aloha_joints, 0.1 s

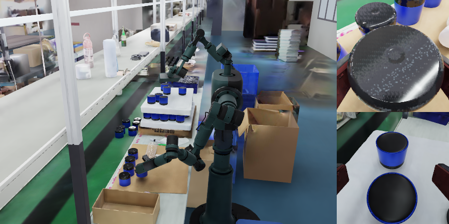R joints 43 86 112 105 93 -74 -35, 417 -465 289, 29 -78 -55, -94 -34 -1, 76. L joints -108 -103 49 -128 -36 117 60, 417 425 64, 62 -52 -59, -65 -76 -1, 59. Camera 86 1829 897, 13 -93 -34, -99 -14 0
[-1.885, -1.804, 0.848, -2.238, -0.620, 2.047, 1.045, 0.69, 0.755, 1.500, 1.960, 1.825, 1.619, -1.296, -0.606, 0.88]

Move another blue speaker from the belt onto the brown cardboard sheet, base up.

[-1.862, -1.809, 0.836, -2.208, -0.629, 2.015, 1.076, 0.51, 0.755, 1.500, 1.960, 1.825, 1.619, -1.296, -0.606, 0.88]
